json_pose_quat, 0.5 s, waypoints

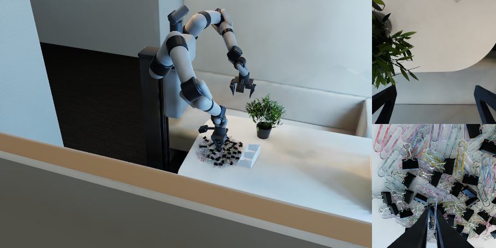R 296 -101 61, 0 -2 -100, 2 100 -2, 9. L 341 192 224, -2 2 -100, -100 -3 2, 89. Base. Camera 642 -1595 1248, -27 78 -56, 94 33 0
{"right": {"position": [0.296, -0.101, 0.061], "rotation": [0.001, -0.011, -1.000, 0.010], "gripper": 0.009}, "left": {"position": [0.341, 0.192, 0.224], "rotation": [0.001, -0.716, 0.698, 0.016], "gripper": 0.089}, "base": [0.000, 0.000, 0.000]}

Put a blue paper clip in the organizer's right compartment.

{"right": {"position": [0.427, -0.123, 0.069], "rotation": [-0.005, -0.047, -0.999, 0.016], "gripper": 0.006}}
